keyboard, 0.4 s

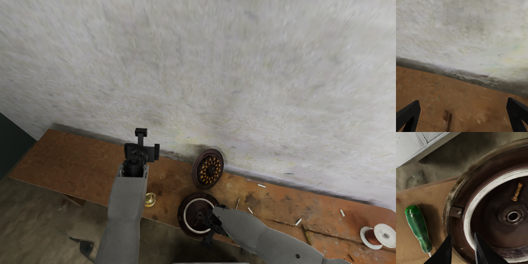R 68 968 157, -3 100 1, -87 -3 49, 23. L -236 730 433, -9 62 78, 99 13 1, 89. Base. Camera 1063, -1 82 57, 100 1 0

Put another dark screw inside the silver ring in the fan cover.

R> d78 f4 s18 q1
